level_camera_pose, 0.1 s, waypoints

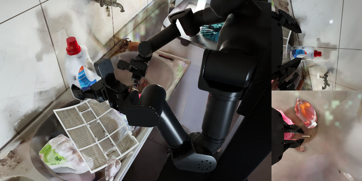R 8 993 993, -5 95 29, 38 -25 89, 21. L -198 583 622, -68 26 69, 71 -1 70, 105. Camera 868, 0 72 69, 100 0 0
R502748498495595529538475589021 L450646406432526569571499570105

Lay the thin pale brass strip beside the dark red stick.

R502750498495596528539476589021
